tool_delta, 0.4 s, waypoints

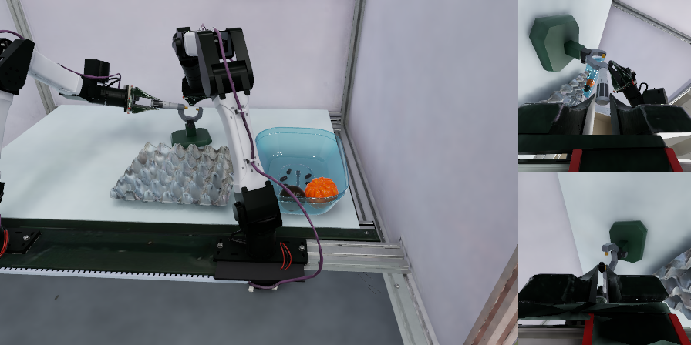R -208 420 1062, 6 82 57, 4 57 -82, 12. L -322 420 1036, 95 24 21, 17 -93 33, 24. Camera 565, 0 55 84, 100 0 0

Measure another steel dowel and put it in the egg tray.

R498509518497501499488 L500500500500500500476
